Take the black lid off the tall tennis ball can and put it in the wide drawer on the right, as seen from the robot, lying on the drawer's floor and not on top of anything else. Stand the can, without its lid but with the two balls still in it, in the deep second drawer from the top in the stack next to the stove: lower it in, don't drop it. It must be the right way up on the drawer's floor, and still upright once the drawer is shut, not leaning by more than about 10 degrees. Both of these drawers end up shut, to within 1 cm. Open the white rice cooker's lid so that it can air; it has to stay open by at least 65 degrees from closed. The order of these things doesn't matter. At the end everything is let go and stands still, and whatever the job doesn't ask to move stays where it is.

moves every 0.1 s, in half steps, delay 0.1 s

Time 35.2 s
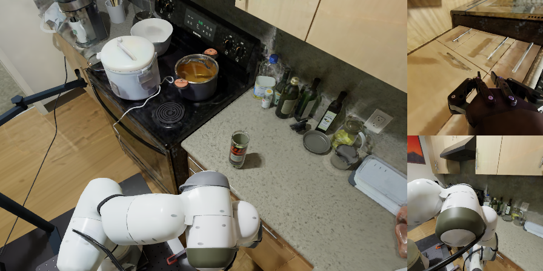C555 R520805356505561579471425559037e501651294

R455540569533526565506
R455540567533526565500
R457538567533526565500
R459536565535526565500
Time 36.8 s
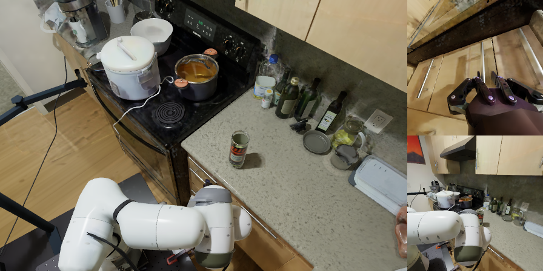C555 R503818395498531595531410530037e505684300

R494508503495500509464
R492504503497500508474
R494502501497498508475
R496494504501500508485
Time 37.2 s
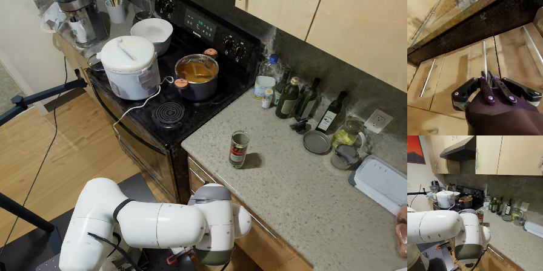C555 R503820395499534594531411532014e505684302

R496492504501500508487
R496492504501500508487
R496492504501500508487
R496492504501500508490
R496492504501500508490
R496492504501500508490
R496492504501500508490
R483492492496498517490
R467494477488496523490
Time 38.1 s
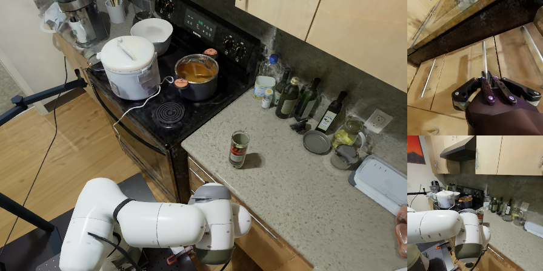C555 R503820395499534594533411532013e505684302

R445494456479494530490
R422494434472492537490
R402494414466490544490
R389496401463488546490
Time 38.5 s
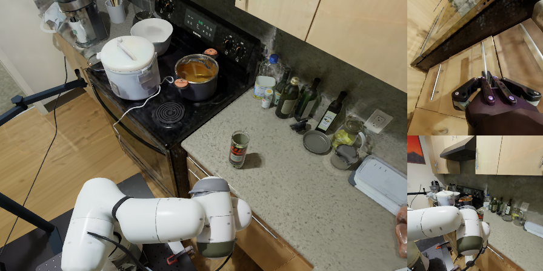C555 R499820392493540591546420539013e505679306

R387496400463486546490
R389496401465486544490
R404496416470488537490
R418496428475490531490
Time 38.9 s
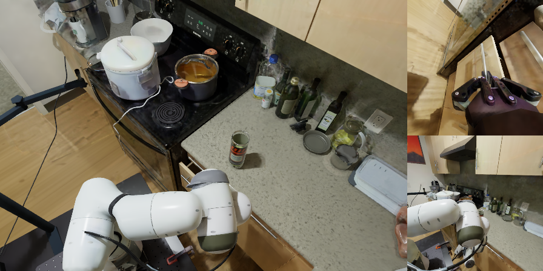C555 R488820382481550585558436551013e505672308

R440496448482490522490
R454498463487492513490
R465498472491492509490
R469498475492494505490
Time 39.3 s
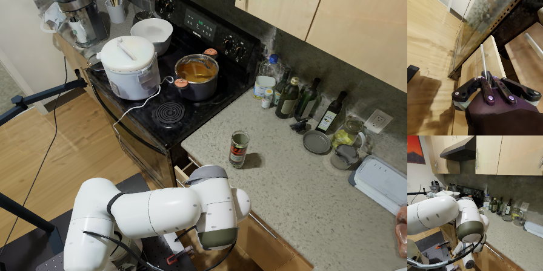C555 R484820378477552582562443554013e504669309

R469498477492494505490
R469498477492494505490
R469498477492494505490
R469498477492494505490
R485500488496496502514
R500500500500500500509
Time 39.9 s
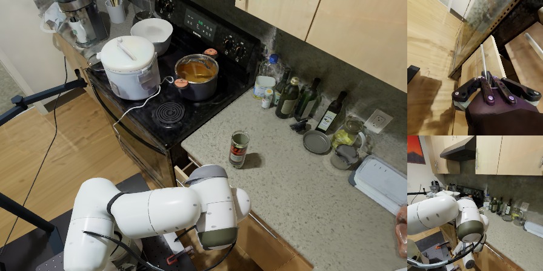C555 R484820378476552582562444554013e504669309

R499474492496500500512
R500448484492500499500
R513410489486502498517
R524380497481504494515
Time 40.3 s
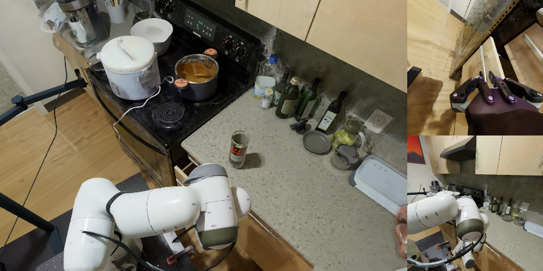C555 R484816377476554581563446555026e503663310

R544410519485502492528
R556452536489500493518
R546510531488500499518
R531556523487500507512
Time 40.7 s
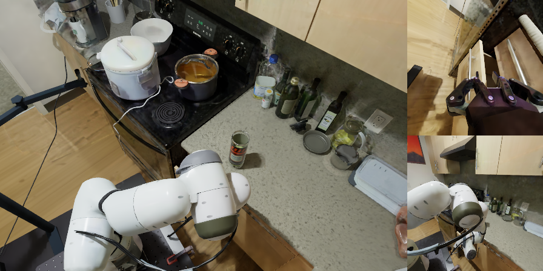C555 R490805381479559578563447557050e501652311

R513572511485498512496
R504578502485498512494
R499572492485498512489
R495564487485498512494
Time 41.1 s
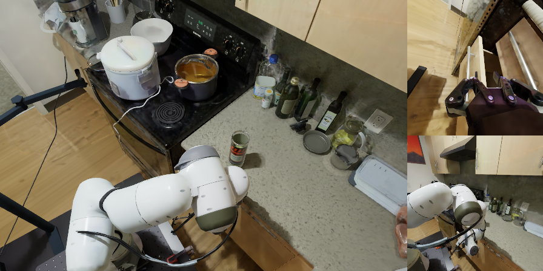C555 R492810383475563574567456560051e501655316

R487548477482498516488
R483536472480498518494
R478526468476496521490
R468522461474496521500
